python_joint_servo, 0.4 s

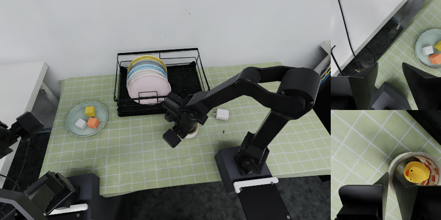R joints 46 96 34 -17 2 10, 186 -115 35, 16 10 -98, 57 -82 0, 6. L joints 36 57 45 -59 -1 -2, 164 420 189, 26 22 -94, 62 -79 -1, 44. Camera -125 2 711, 54 -9 -84, -17 -98 -1
right.servo_j([0.795, 1.671, 0.595, -0.305, 0.038, 0.182])
right.gripper.move(0.006)
left.servo_j([0.628, 0.987, 0.784, -1.026, -0.020, -0.034])
left.gripper.move(0.044)

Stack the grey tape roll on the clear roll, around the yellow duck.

right.servo_j([0.797, 1.673, 0.599, -0.314, 0.044, 0.183])
right.gripper.move(0.018)
left.gripper.move(0.045)
